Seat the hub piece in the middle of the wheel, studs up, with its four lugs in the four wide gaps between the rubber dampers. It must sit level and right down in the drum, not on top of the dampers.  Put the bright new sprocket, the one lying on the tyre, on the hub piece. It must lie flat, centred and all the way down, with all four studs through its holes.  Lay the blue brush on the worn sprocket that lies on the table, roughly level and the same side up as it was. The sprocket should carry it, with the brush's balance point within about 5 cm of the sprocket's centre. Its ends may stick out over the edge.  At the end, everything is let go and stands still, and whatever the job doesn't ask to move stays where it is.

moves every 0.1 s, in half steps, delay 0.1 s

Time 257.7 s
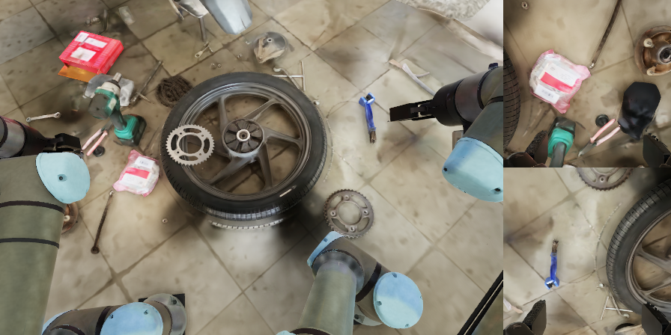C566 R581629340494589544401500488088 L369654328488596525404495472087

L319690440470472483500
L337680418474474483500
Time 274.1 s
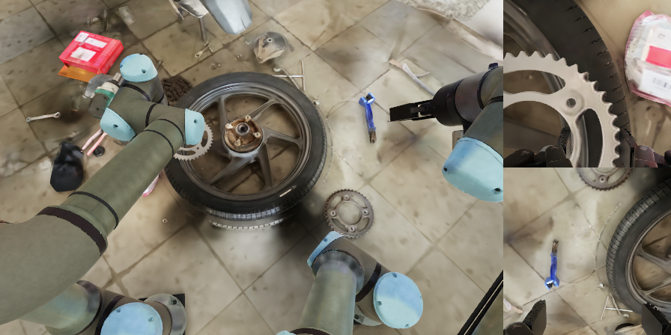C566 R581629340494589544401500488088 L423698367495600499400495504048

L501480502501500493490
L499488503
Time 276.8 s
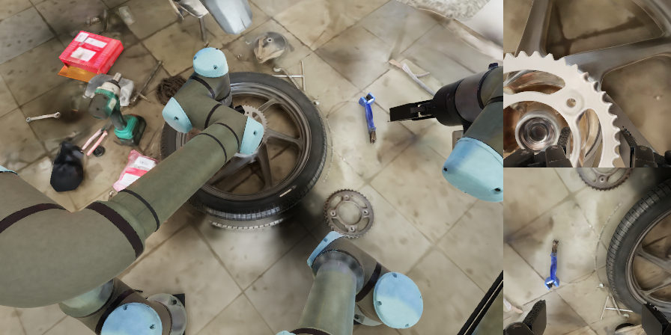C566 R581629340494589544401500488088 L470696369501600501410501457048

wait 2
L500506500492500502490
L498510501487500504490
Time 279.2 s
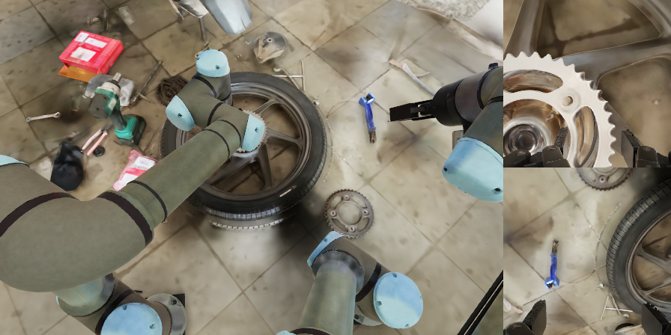C566 R581629340494589544401500488088 L469701368499600495409497458052

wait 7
L499492498
L499484498
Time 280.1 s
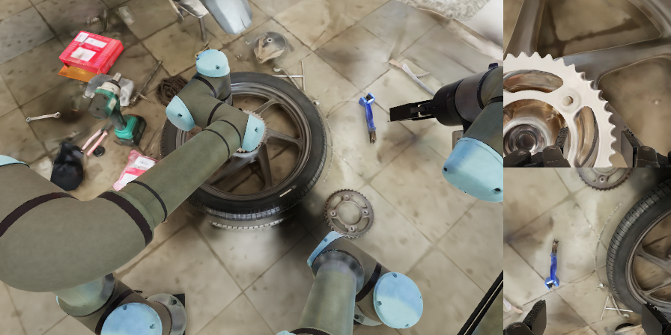C566 R581629340494589544401500488088 L469700368499600495409497458051

L500472500
L502466504
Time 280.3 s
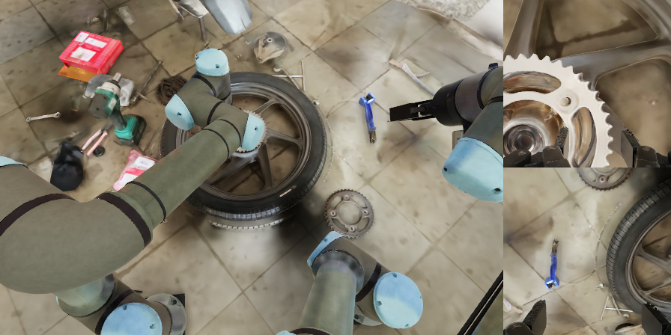C566 R581629340494589544401500488088 L469699368499600495409497458051

L502464504
L501466502
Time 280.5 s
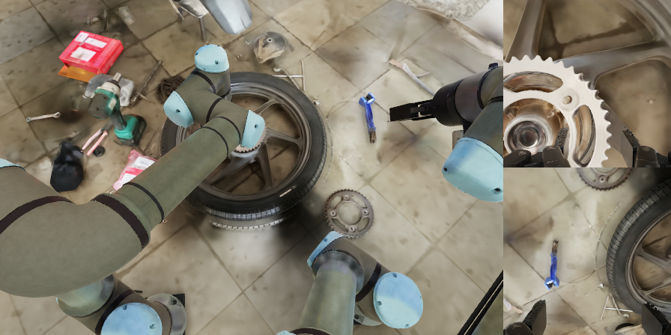C566 R581629340494589544401500488088 L469696368499600495409497458051

L501466502
L501464502
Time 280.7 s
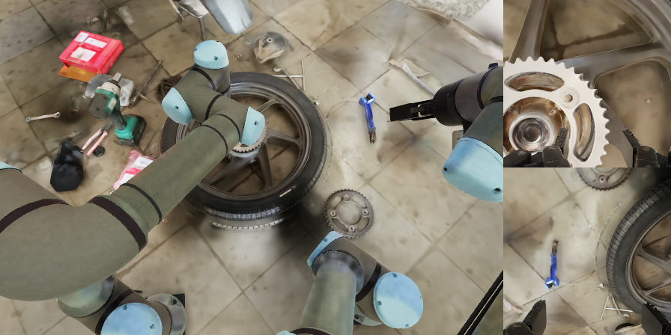C566 R581629340494589544401500488088 L469693368499600495409497458051

L502464504
L501464502
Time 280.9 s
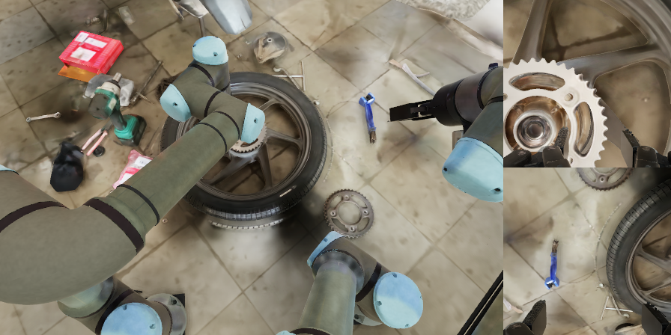C566 R581629340494589544401500488088 L469690368499600495409497458051

L501466502
L501464502
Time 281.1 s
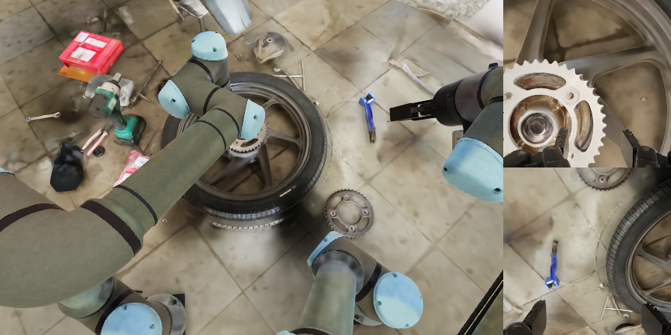C566 R581629340494589544401500488088 L469687368499600495409497458051

L502464504
L501464502
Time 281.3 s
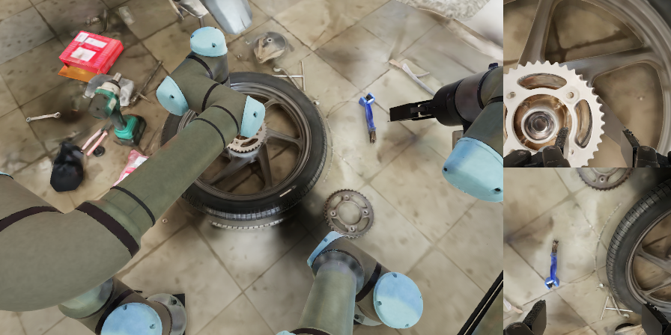C566 R581629340494589544401500488088 L469684368499600495409497458051

L501478502
L501490502
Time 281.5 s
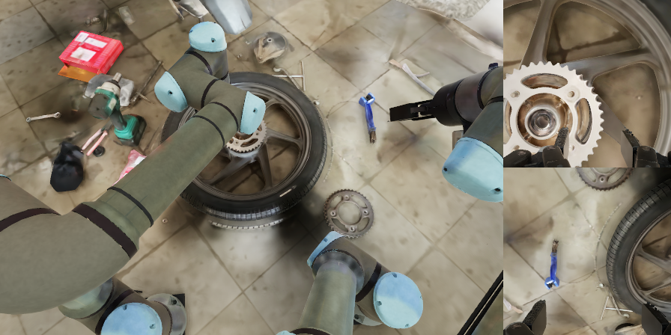C566 R581629340494589544401500488088 L469682368499600495409497458051

hold
hold
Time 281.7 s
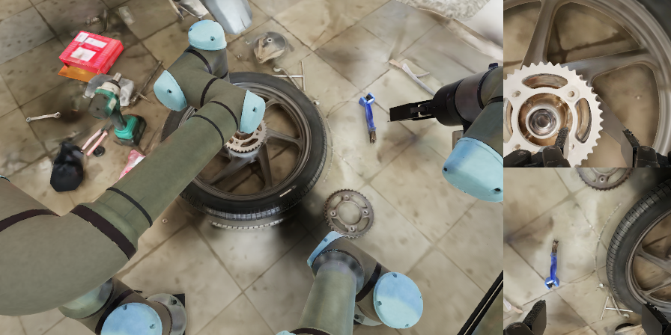C566 R581629340494589544401500488088 L469681368499600495409497458051

hold
R504502505
R513506518496502502500
R530514539492502502500
R543526562487504504500
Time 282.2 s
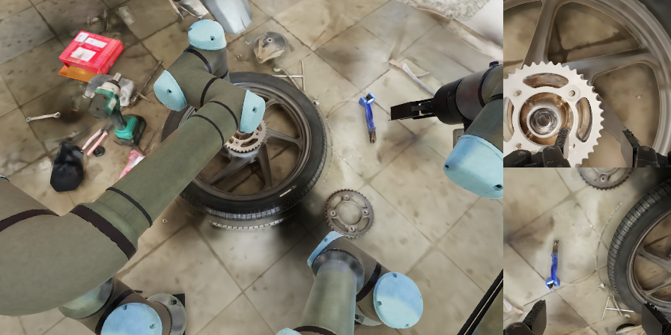C566 R582630342494590543401499489088 L469681368499600495409497458051

R555540582484506503500
R561558599482508504500
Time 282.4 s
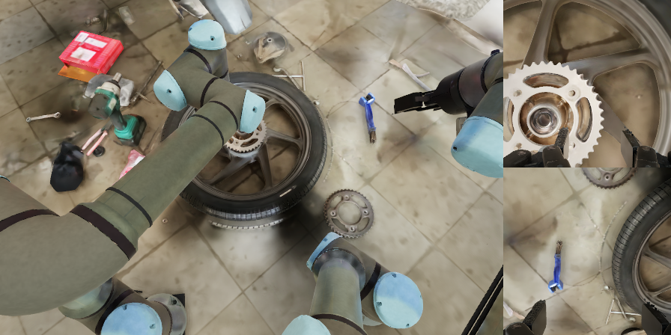C566 R587633348494592539401497490088 L469681368499600495409497458051

R563576614479508503500
R564598625477506502500
